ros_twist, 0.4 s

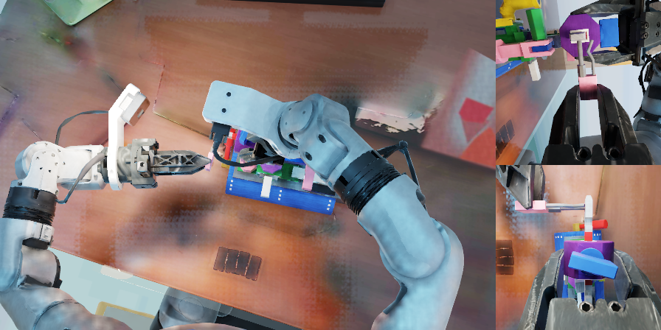R 313 61 153, 1 49 -87, 100 -1 0, 40. L 265 113 154, 29 -96 0, -5 -2 100, 15. Camera 97 3 961, 22 6 -97, 26 -96 0

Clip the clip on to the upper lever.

right_twist: {linear: {x: 0.000, y: 0.000, z: 0.000}, angular: {x: 0.00, y: 0.00, z: 0.00}}
right_gripper: {position: 0.034}
left_twist: {linear: {x: 0.016, y: 0.000, z: -0.001}, angular: {x: 0.00, y: 0.00, z: 0.00}}
left_gripper: {position: 0.000}
